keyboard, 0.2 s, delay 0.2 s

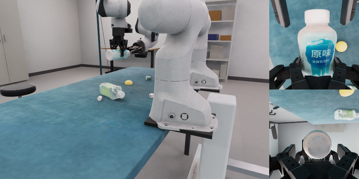R -55 97 1238, -62 23 -75, 77 -1 -64, 85. L -101 104 1178, -2 100 -2, 76 0 -65, 54. Camera 276, 0 27 96, 100 0 0

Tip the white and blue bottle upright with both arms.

R> a4 f1 s4 L> x39
